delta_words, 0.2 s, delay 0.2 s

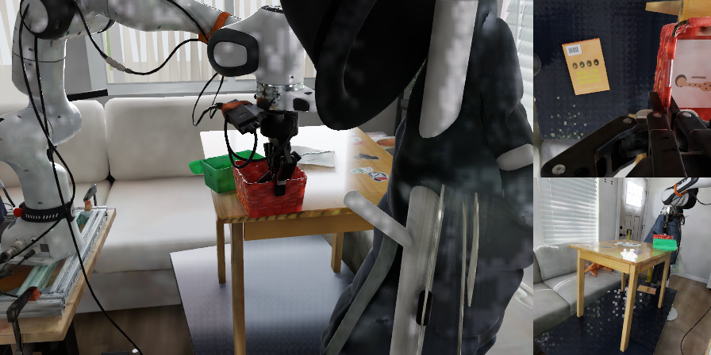R 26 408 933, 0 100 -2, -31 2 95, 6. Camera 472, 0 38 92, 100 0 0

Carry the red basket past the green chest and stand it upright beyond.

R left 3 up 17 tipaway 0 close 5
